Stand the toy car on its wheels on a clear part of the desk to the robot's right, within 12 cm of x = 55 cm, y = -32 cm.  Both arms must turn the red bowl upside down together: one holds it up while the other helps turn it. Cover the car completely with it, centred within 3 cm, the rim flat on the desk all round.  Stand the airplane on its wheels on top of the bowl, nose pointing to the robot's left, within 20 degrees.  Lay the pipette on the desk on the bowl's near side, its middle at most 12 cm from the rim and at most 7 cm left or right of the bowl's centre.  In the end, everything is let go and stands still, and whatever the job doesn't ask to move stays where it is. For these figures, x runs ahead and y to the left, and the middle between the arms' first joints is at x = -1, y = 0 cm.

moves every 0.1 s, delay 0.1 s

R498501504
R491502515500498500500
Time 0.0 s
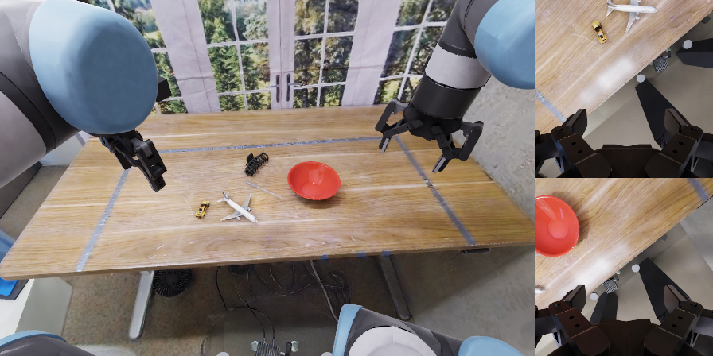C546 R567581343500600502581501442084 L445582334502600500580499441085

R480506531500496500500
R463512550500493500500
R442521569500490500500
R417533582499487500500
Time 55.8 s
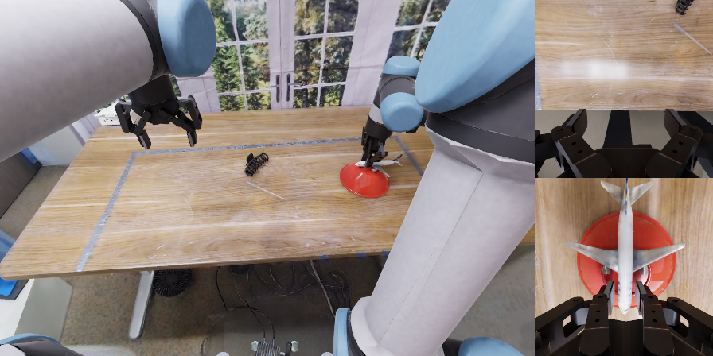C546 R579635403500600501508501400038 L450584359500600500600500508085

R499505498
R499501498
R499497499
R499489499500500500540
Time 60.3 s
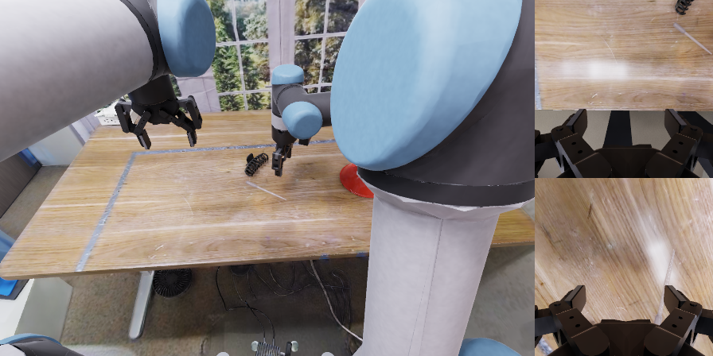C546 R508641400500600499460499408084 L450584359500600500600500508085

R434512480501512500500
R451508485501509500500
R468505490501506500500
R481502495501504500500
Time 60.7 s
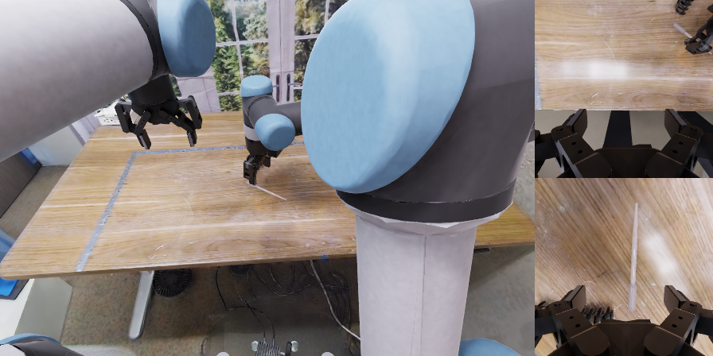C546 R493644395500600499452500412084 L450584359500600500600500508085

R490500498
R494499500
R497498501
R498498502
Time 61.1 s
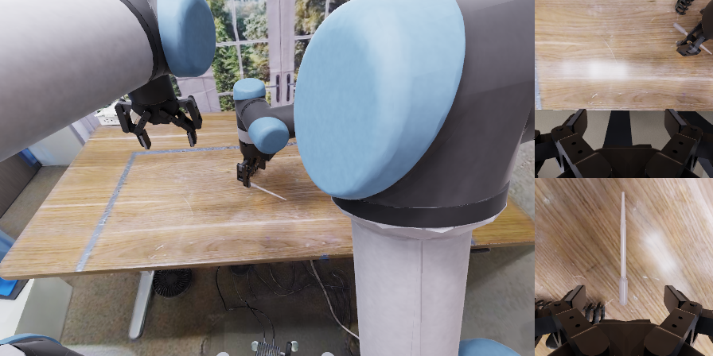C546 R491644394500600500450500413084 L450584359500600500600500508085

R498498502
R499499502
hold
hold
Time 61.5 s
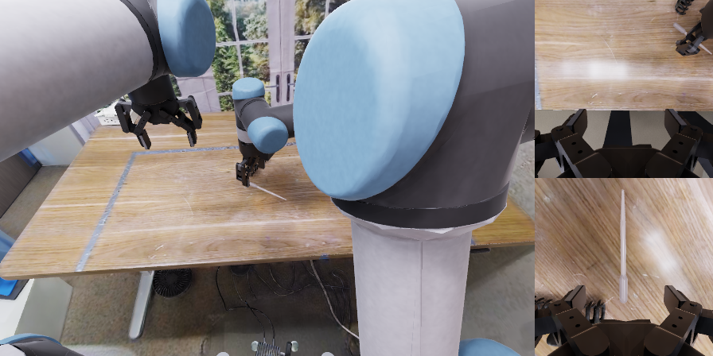C546 R490644395500600500450500413084 L450584359500600500600500508085

hold
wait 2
R499503501500500500460
R498507502500500500460
R497510503500500500460
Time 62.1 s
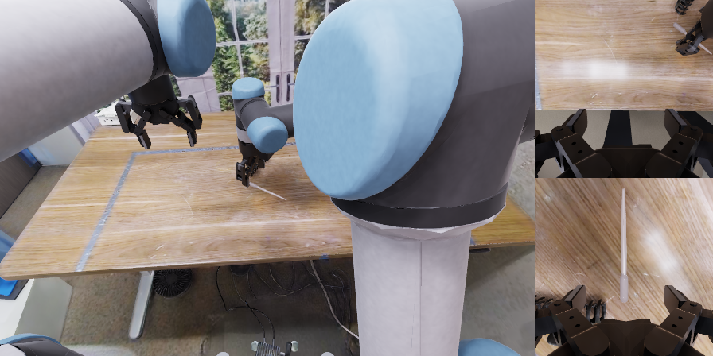C546 R490644395500600500450500413084 L450584359500600500600500508085

R497513503
R497515502500500500460
R498516502500500500468
R499516501500500500478
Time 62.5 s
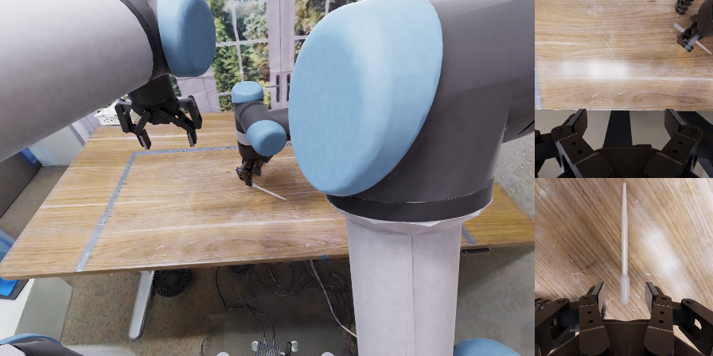C546 R489647396500600500450500413044 L450584359500600500600500508085

R499516501500500500479
R500514500499500500492
R500513499
R500510498
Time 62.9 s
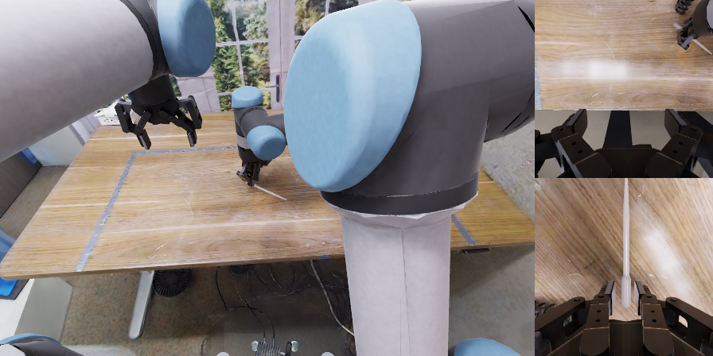C546 R489651396500600500450500413023 L450584359500600500600500508085

R500508498
R500506498
R500505498
R500504498500500500477
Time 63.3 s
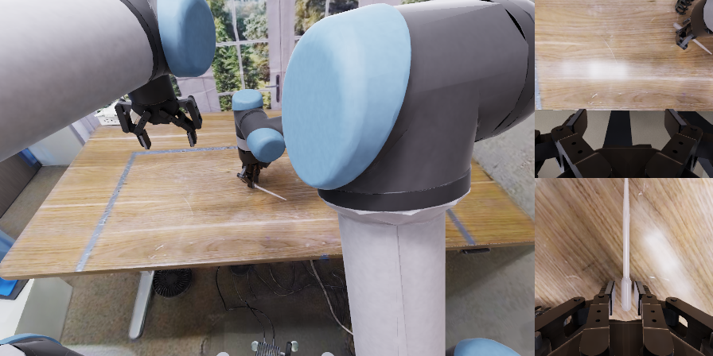C546 R489652396500600500450500413022 L450584359500600500600500508085

R500504498500500500477
R500503498500500500477
R500502499
R500501499500500500490
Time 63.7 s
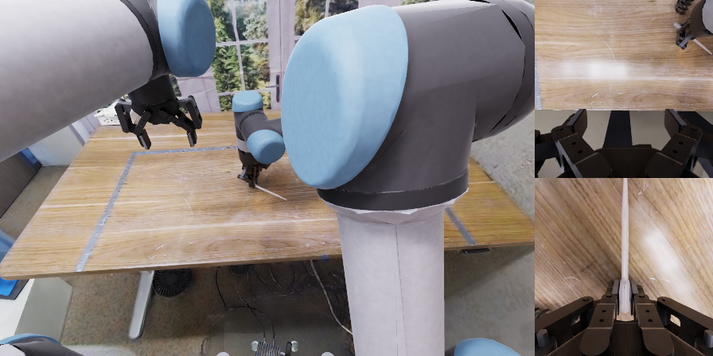C546 R489653396500600500450500413010 L450584359500600500600500508085

R500501499500500500489
R500498499500500500489
R500495499
R500490499
R500485499
R500481499
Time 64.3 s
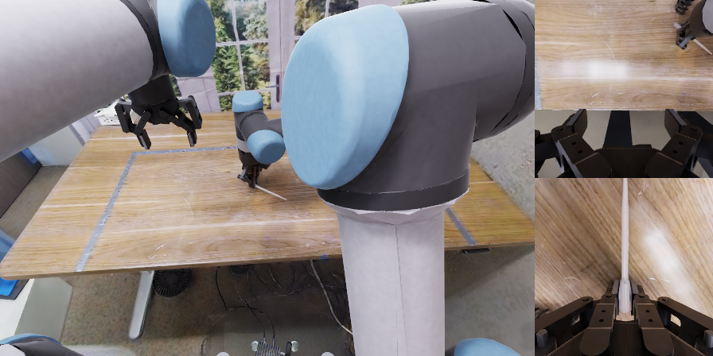C546 R489652396500600500450500413010 L450584359500600500600500508085

R500477500
R500476501
R499474501
R499474501
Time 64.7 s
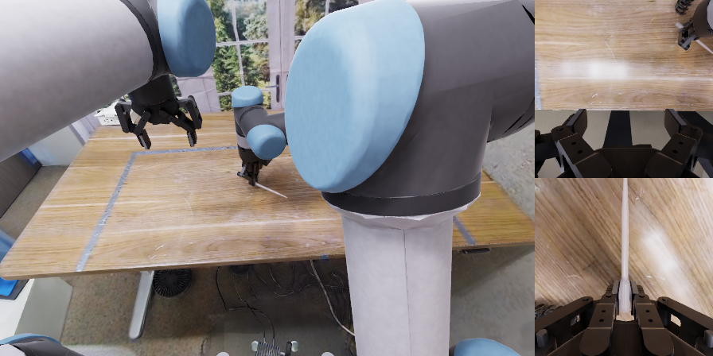C546 R489648395500600500450500413010 L450584359500600500600500508085

R499474501
R499474501
R499473501
R499473501
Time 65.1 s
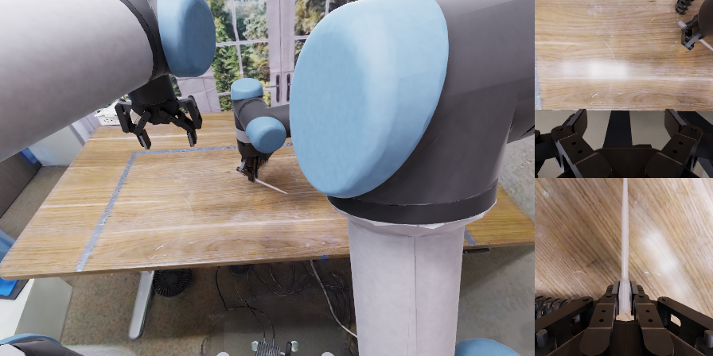C546 R489643395500600500450500413010 L450584359500600500600500508085

R499473501
R499478501
R500483501
R500488501
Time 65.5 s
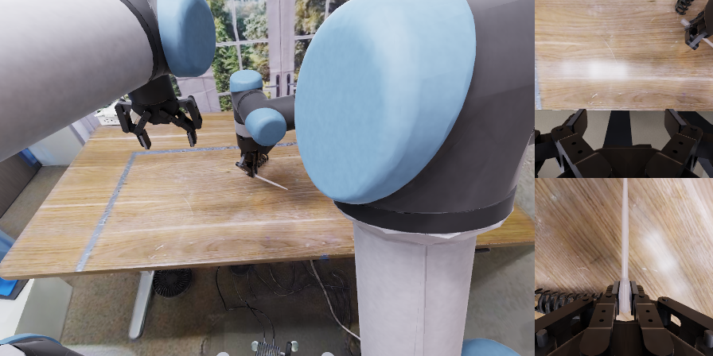C546 R489639395500600500450500413010 L450584359500600500600500508085

R500491501
R500493502
R499493502
R499494502
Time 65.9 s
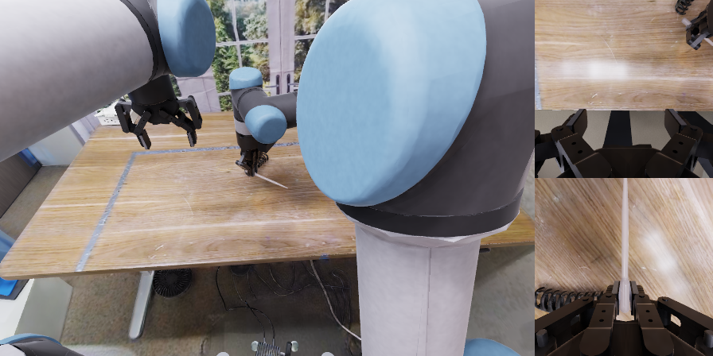C546 R489638395500600500450500413010 L450584359500600500600500508085

R500496501
R500497501
hold
hold
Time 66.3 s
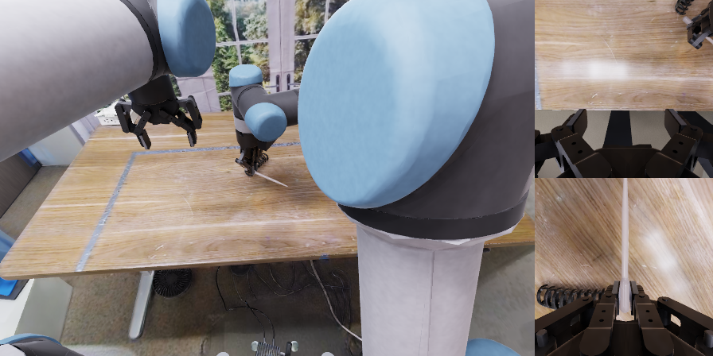C546 R489636396500600500450501413010 L450584359500600500600500508085

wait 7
R504502500
R513502500499498500490
R528503500499495500490
R546503500499492500490
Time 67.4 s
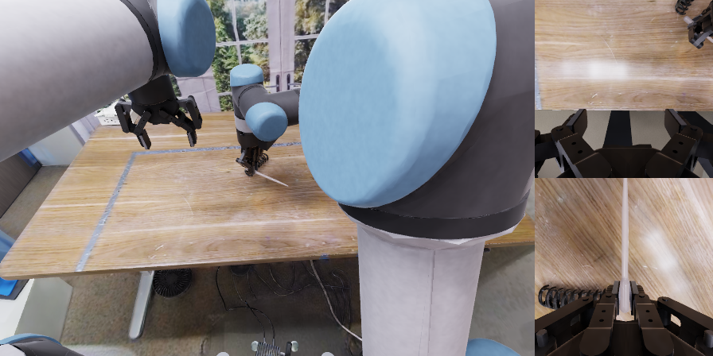C546 R491637396500600500451500413010 L450584359500600500600500508085

R565504498500489500490
R581505495500486500490
R595506490500483500490
R605507484500481500490
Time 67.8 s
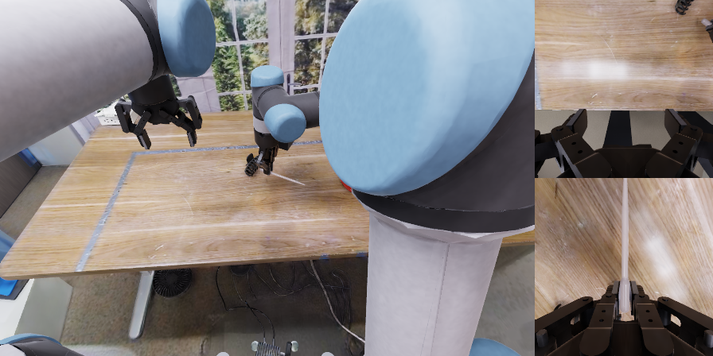C546 R507638396500600500459500409010 L450584359500600500600500508085

R611508476500479500490
R613510468500478500490
R611511460500478500490
R606512454500478500490
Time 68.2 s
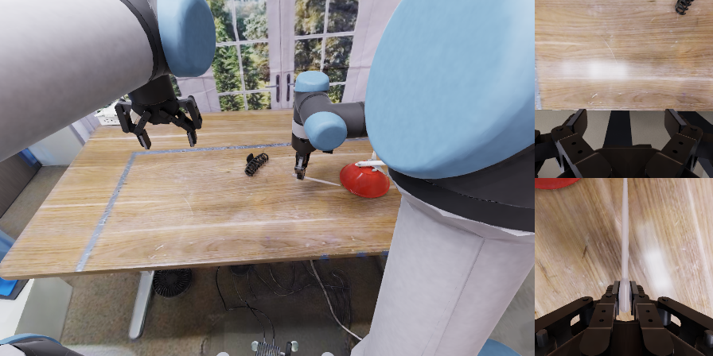C546 R534640391500600500475500403010 L450584359500600500600500508085

R599513448500478500490
R589514446500479500490
R578514445500480500490
R566513447500482500490
